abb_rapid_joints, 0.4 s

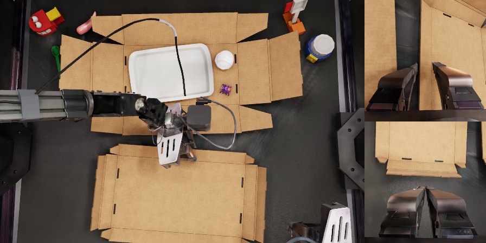R joints 48 -12 37 -29 61 61, -149 -208 143, 20 39 -90, 98 -4 20, 0. L joints 12 26 23 -69 30 63, -4 -21 20, -41 -52 -75, -89 6 45, 23. Camera -10 5 717, 12 0 -99, 0 -100 0
T_ROB_R: MoveAbsJ [47.9,-11.8,37.4,-28.8,61.2,61.1], vmax, fine, tool0;
T_ROB_R: g_MoveTo 0.0;
T_ROB_L: MoveAbsJ [12.4,25.8,23.3,-69.1,30.0,63.1], vmax, fine, tool0;
T_ROB_L: g_MoveTo 22.6;

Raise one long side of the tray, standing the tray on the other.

T_ROB_L: MoveAbsJ [12.4,25.8,23.1,-68.7,30.4,62.9], vmax, fine, tool0;
T_ROB_L: g_MoveTo 11.3;
